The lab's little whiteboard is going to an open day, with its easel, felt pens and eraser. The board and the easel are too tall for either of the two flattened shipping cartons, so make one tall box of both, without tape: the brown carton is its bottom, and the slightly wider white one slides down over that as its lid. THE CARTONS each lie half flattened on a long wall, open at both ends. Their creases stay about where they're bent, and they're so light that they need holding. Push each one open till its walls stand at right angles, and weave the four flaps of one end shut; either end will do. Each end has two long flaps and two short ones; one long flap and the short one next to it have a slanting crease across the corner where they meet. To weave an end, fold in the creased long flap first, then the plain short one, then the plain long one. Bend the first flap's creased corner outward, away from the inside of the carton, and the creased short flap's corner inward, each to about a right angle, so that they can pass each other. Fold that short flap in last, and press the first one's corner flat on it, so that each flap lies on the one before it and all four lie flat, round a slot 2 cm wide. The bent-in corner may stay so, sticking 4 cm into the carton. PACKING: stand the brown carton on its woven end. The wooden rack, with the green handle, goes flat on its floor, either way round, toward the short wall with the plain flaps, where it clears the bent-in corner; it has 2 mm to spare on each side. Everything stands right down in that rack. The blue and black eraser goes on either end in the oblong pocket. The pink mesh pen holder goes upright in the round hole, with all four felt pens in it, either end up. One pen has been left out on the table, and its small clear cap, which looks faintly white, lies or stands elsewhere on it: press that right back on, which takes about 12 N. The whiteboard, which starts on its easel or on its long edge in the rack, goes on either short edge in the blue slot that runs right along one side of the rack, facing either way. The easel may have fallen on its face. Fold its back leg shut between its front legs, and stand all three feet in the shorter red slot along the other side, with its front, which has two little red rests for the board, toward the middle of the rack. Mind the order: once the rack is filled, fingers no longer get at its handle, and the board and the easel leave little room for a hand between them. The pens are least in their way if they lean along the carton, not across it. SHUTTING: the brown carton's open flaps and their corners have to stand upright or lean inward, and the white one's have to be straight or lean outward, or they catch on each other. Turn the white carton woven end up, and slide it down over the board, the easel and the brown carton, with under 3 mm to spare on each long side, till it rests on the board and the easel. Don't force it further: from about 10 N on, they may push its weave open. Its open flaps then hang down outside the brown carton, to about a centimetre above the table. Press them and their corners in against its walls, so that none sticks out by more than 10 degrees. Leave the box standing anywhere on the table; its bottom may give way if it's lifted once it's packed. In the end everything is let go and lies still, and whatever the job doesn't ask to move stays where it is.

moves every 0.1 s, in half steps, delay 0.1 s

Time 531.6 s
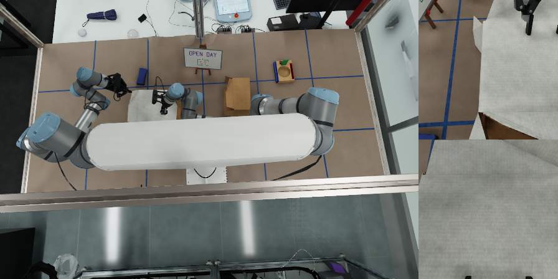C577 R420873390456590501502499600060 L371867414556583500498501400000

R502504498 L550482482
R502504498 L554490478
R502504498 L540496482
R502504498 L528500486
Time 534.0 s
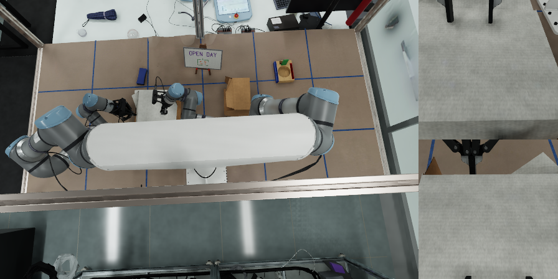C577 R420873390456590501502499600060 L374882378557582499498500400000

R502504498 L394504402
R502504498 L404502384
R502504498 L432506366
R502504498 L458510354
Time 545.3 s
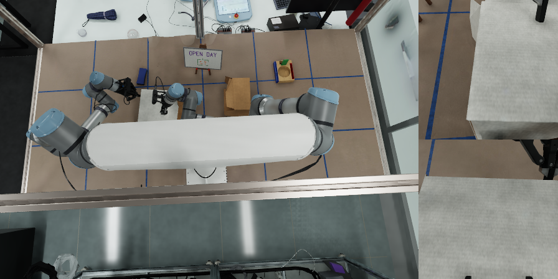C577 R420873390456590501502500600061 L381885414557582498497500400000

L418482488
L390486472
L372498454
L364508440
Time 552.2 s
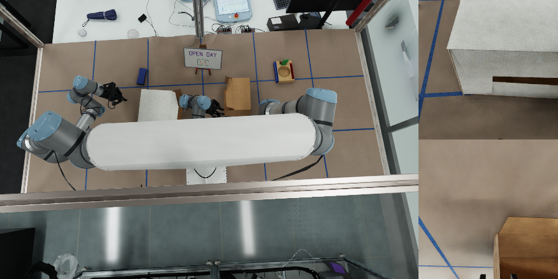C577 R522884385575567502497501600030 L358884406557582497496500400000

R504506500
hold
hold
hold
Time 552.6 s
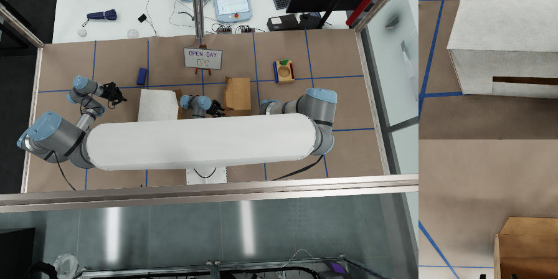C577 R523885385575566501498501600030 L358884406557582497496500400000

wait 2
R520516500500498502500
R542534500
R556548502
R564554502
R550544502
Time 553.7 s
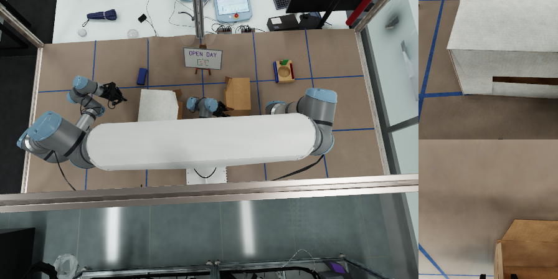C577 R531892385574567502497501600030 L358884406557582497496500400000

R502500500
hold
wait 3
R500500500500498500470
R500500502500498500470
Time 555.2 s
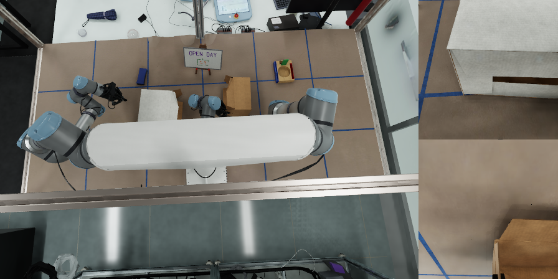C577 R530885386565576500500500600003 L358884406557582498496500400000

R448416518508536570497
R440424520510540570497
R434432522512544568497
R430440524514546568497
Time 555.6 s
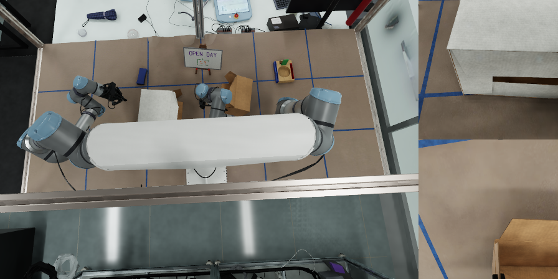C577 R523876388540591495515499599003 L358884406557582498496500400000

R426446526516548566497
R424452526520550564497
R424458528522550562497
R424464528526550562497
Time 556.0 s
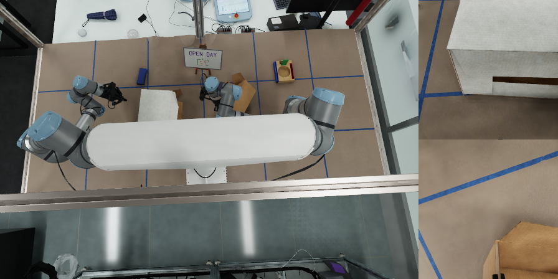C577 R514870391513599497534498594003 L358884406557582498496500400000

R424470528528550560497
R424474530532550558497
R424482528534550558497
R424488526536550556497
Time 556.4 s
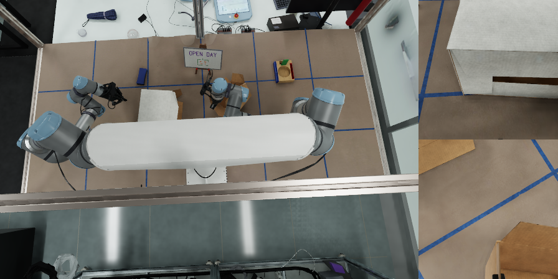C577 R505867394490599509553497585003 L358884406557582498496500400000

R426496526540550554497
R428500526542550552497
R434508526542546550497
R440514524544542546497
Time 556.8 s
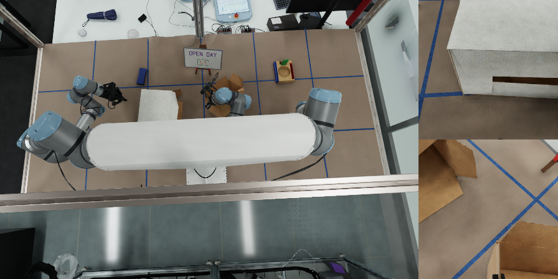C577 R497867398473591530570497571003 L358884406557582498496500400000

R448522520542536542497
R456526518542532538497
R468526512532524530497
R478526506522516520497
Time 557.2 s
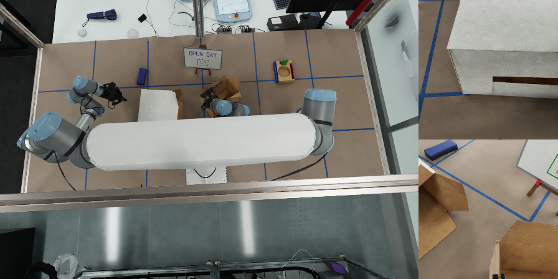C577 R490870400464579550580498560003 L358884406557582498496500400000

R488524502512508512497
R492524500504504508497
R496518500
R498512500
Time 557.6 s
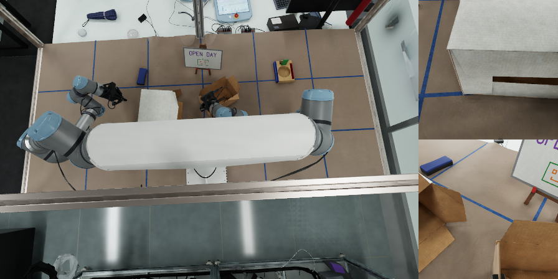C577 R489873400462575555582499557003 L358884406557582498496500400000

R498508500
R500504500
hold
hold
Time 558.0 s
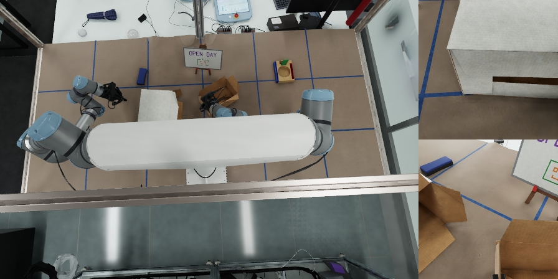C577 R489874401462574555582500557003 L358884406557582498496500400000

hold
hold
hold
R500498502500500500527 L506502520494484508500
R500498502502500500527 L512502540488468514500
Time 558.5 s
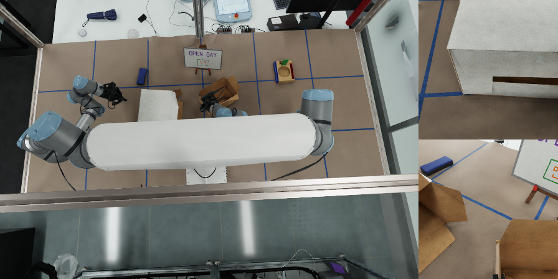C577 R489874400461574555582501557003 L358884406557582498497499400000

R516474480482500486527 L520502560482452522500
R530448460462500472527 L526502572478444526500
R568428468452494464521 L528502578476438528500
R598414482448490458500 L528502582476436530500
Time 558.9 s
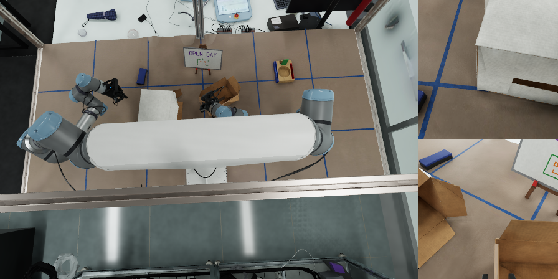C577 R491871398467581548582500558030 L360884414549587502517492402000

R636422522460480464500 L530502584474434530500
R660430556472474470500 L530502584474434530500
R676442582480468478500 L530502584474434530500
R686452600486466482500 L530500582474434530500
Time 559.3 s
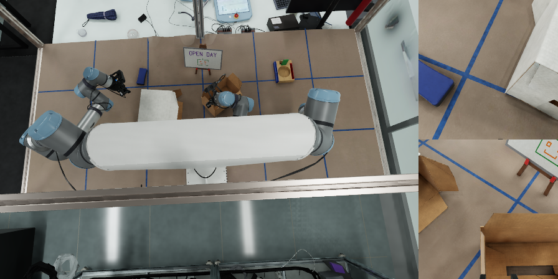C577 R507862401477592531577498564030 L363885424537593504544486411000

R692462608490464484500 L530500582474434530500
R694468614492462486500 L530500582474434532500
R694474616492462486500 L530500582474434532500
R694480616494460486500 L530500582476434532500
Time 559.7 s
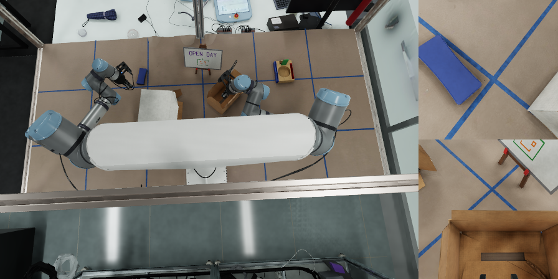C577 R530858414479595523566496575030 L366885434524597502569485429000

R696488618494460486500 L530500582476434532500
R696490618494460486500 L528502582474434532500
R696494618492462486500 L530502582474434530500
R698496618492462486500 L530502582474434530500
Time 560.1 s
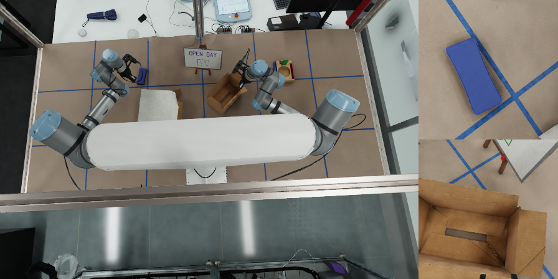C577 R553857428482597517552494585030 L370885444511599496587489452000

R698496620492462486500 L530502582474434530500
R698498620492462486500 L530500582474434532500
R698500620492462486500 L522498562480450524500
R698502618494462486500 L516498544488466516500
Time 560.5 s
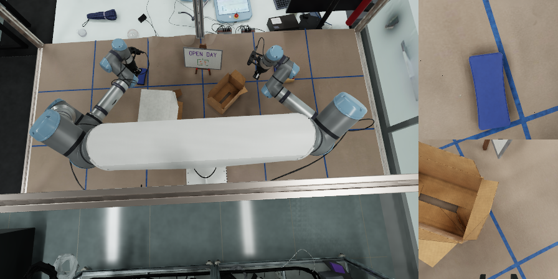C577 R577857442486598511538495592030 L373886453501599487597497478000

R698508618494460486500 L510498524494480510500
R696514618494460486500 L504498514498490504500
R694526618494460486500 L502498506
R692536618492462486500 L502498504
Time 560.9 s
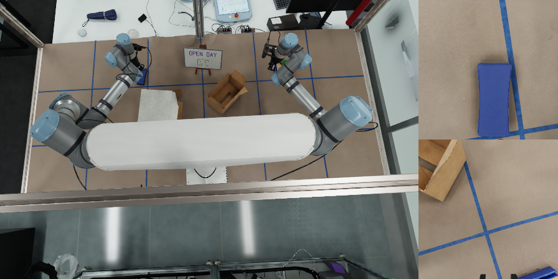C577 R601858456491599507522496597030 L374886456498599484599500486000

R690548618492462486500
R690556616492462486500
R688562616494462486500
R688564614494462488500
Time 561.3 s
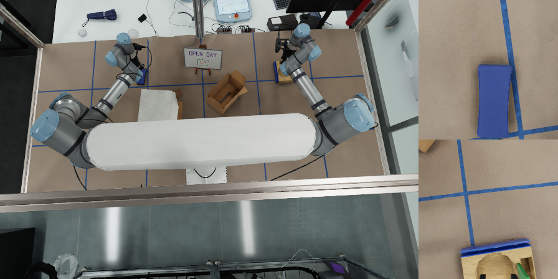C577 R624865470496600502506498600030 L374885457498599484599500487000

R642548588496472490500
R598532560498480494500
R554516536498488496500
R526506520500494498500
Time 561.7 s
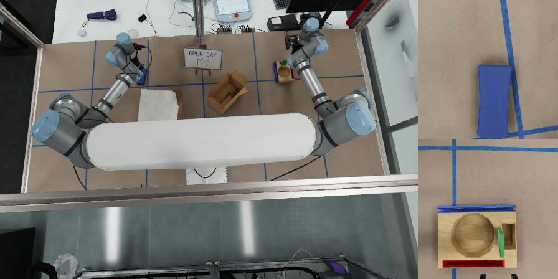C577 R640871480500600500495500600030 L374885457498599484599500487000

R512502512
R504498508
R502498506
R498498504
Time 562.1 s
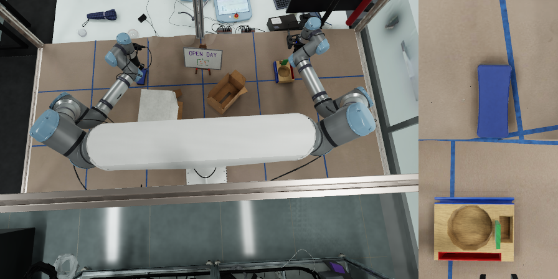C577 R642871481500600500494500600030 L374885456498599484599500486000

hold
hold
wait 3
R478520496
R458542494
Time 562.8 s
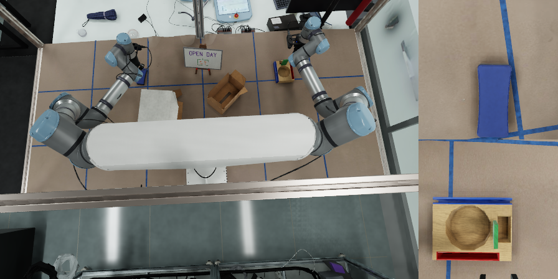C577 R642871481500600500494500600030 L374885456498599484599500486000

R442562494
R434578494
R444580496
R458580496
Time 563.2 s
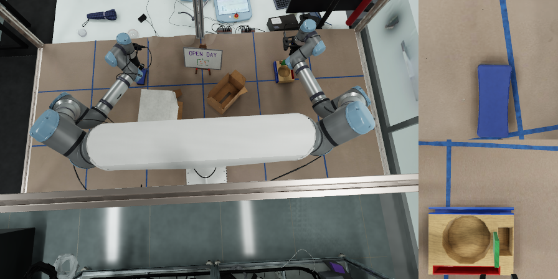C577 R635878481500600500494500600030 L374885456498599484599500486000

R474578498
R484576498
R492558498
R496540498
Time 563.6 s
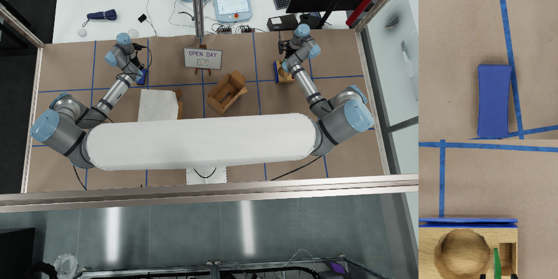C577 R632887481500600500494500600030 L374885456498599484599500487000

R498524498
R498514498
R498506498
R500502500
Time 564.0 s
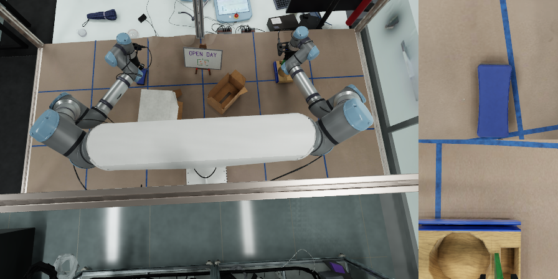C577 R632890480500600500494500600030 L374885456498599484599500487000

hold
hold
R500496500
R500496500
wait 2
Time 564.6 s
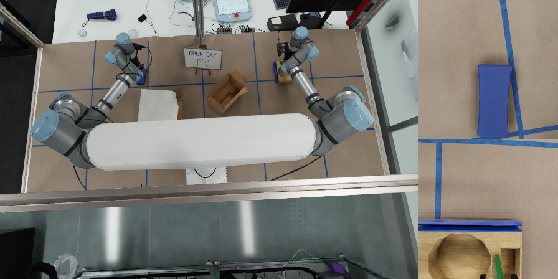C577 R631890480500600500494500600030 L374885456498599484599500487000

hold
hold
hold
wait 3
R502502500500500500470
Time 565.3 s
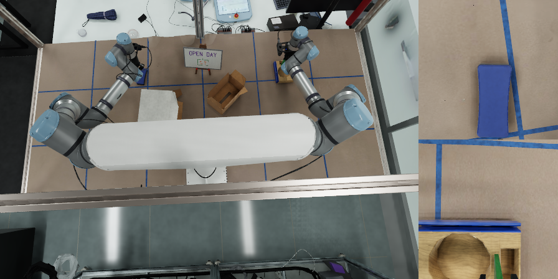C577 R631889481500600500494500600030 L374885456498599484599500487000

R502502500500500500470
R502502500500500500470
hold
R500500500500500500478
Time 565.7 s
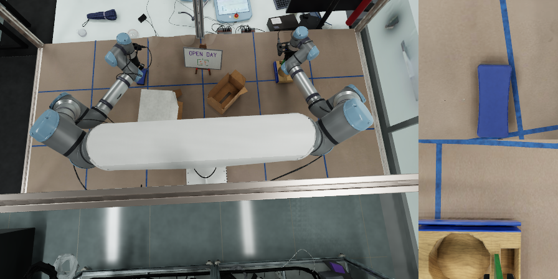C577 R632890481500600500494500600007 L374885456498599484599500487000

R500500500500500500493
R500500500500500500493
R500500500500500500493
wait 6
R498464498
R496426496
R468386482500508500493
R442356468500514500493
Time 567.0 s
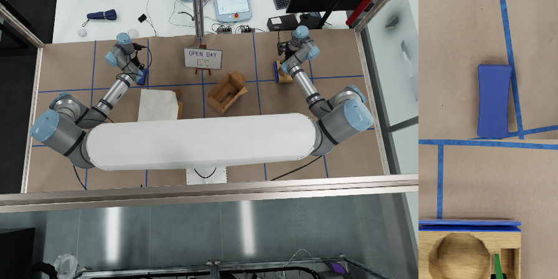C577 R631885480500600500494500600007 L374885456498599484599500487000

R414342452500522500493
R394334440500528500493
R382332430500532500493
R374332426500534500493
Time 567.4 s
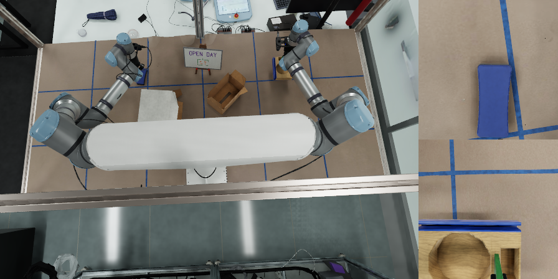C577 R621866475500600500503500600007 L374885456498599484599500487000

R362346418500538500493
R352360412500540500493
R334390406500544500493
R320420398500546500493
